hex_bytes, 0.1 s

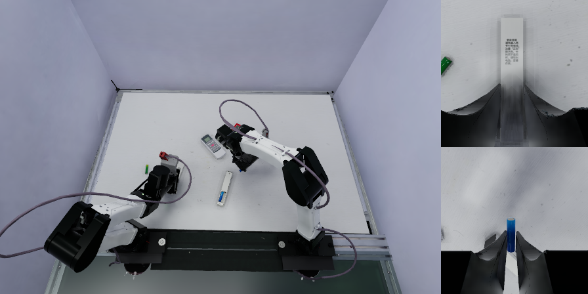R 97 890 434, 35 91 22, 57 -2 -82, 9. L -197 943 401, 22 62 76, 96 0 -27, 27. Camera 962, 0 86 51, 100 0 0

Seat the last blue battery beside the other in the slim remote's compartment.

6DC7F17BD8867C46B3FFF800800800800800800FFF
